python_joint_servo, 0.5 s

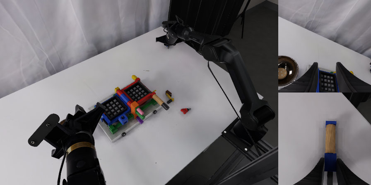R joints -16 149 -125 -23 42 41, 605 -450 21, 47 -34 -81, -60 -80 -1, 18. L joints -19 49 -35 4 10 -39, 295 215 289, 91 -23 -36, -2 -86 51, 26. Camera 0 227 697, 49 -37 -79, -60 -80 0
right.servo_j([-0.276, 2.596, -2.180, -0.397, 0.728, 0.719])
right.gripper.move(0.018)
left.servo_j([-0.329, 0.852, -0.609, 0.073, 0.183, -0.682])
left.gripper.move(0.026)

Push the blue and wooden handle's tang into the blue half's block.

right.servo_j([-0.275, 2.554, -2.219, -0.367, 0.805, 0.677])
right.gripper.move(0.004)
left.gripper.move(0.025)
